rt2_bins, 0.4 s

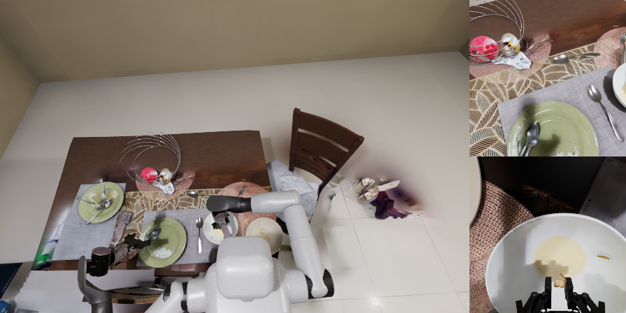R 339 92 89, -1 -1 -100, -33 94 0, 16. L 255 438 281, 53 -21 -82, -36 -93 1, 71. Camera -82 22 1373, 55 -2 -83, -8 -100 -3

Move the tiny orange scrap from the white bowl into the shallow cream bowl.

0 129 129 143 128 128 128 245 128 128 128 128 128 128 0
